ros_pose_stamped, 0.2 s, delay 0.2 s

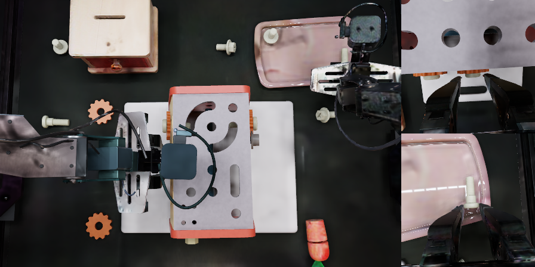R 215 -290 25, 49 -23 -84, -6 -97 23, 23. L 20 81 107, 2 -37 -93, -100 -2 -1, 33. Camera 1 4 698, 12 1 -99, 0 -100 -1
right_pose: {position: {x: 0.2149, y: -0.2900, z: 0.0252}, orientation: {x: 0.960, y: 0.001, z: 0.254, w: 0.120}}
right_gripper: {position: 0.0233}
left_pose: {position: {x: 0.0201, y: 0.0813, z: 0.1065}, orientation: {x: 0.699, y: -0.690, z: 0.137, w: 0.128}}
left_gripper: {position: 0.0333}

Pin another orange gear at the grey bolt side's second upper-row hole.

right_pose: {position: {x: 0.2149, y: -0.2900, z: 0.0252}, orientation: {x: 0.960, y: 0.002, z: 0.254, w: 0.120}}
right_gripper: {position: 0.0000}
left_pose: {position: {x: -0.0177, y: 0.1209, z: 0.1048}, orientation: {x: 0.712, y: -0.688, z: 0.089, w: 0.105}}
left_gripper: {position: 0.0336}
